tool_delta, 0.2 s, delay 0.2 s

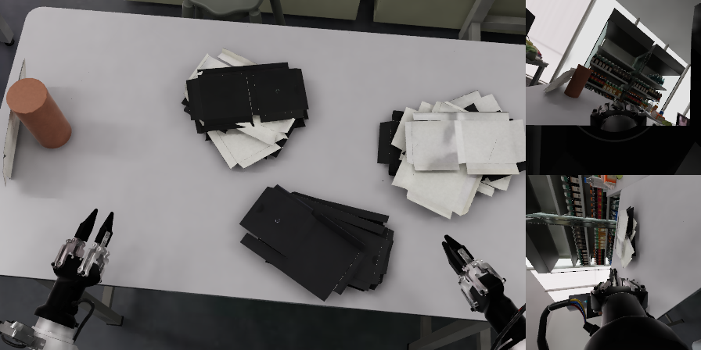R 308 998 267, -45 21 87, 9 98 -19, 25. L -277 1017 321, 33 -2 94, 82 -49 -30, 39. Camera 1117, 0 93 36, 100 0 0

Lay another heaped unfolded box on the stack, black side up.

R500500500500500500499 L529446491512500523501
